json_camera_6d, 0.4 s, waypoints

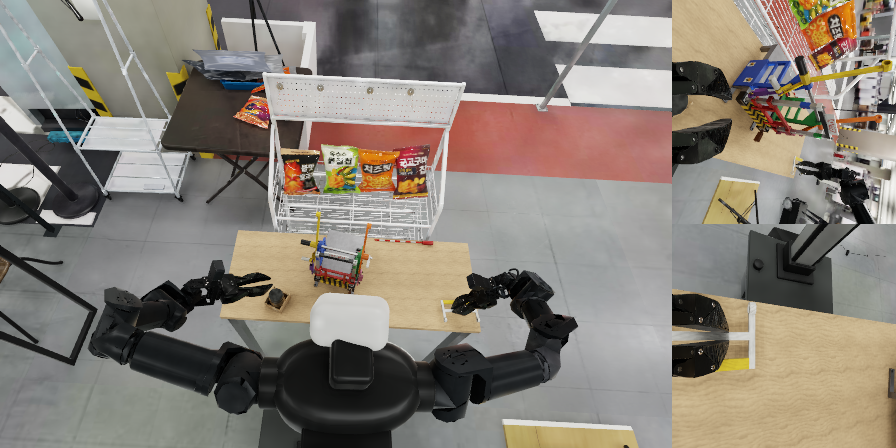R 446 323 1412, -55 52 66, -2 -79 61, 9. L -230 199 1282, 84 -6 54, 41 72 -56, 26. Camera 1408, 3 -52 -85
{"right": {"position": [0.446, 0.323, 1.412], "rotation": [-0.838, -0.320, -0.443, -0.017, -0.795, 0.606], "gripper": 0.009}, "left": {"position": [-0.230, 0.199, 1.282], "rotation": [0.355, -0.689, -0.632, 0.406, 0.722, -0.560], "gripper": 0.026}}

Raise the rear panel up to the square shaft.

{"right": {"position": [0.318, 0.271, 1.341], "rotation": [-0.688, -0.602, -0.406, 0.015, -0.571, 0.821], "gripper": 0.000}, "left": {"position": [-0.134, 0.194, 1.235], "rotation": [0.172, -0.919, -0.355, 0.341, 0.394, -0.853], "gripper": 0.023}}
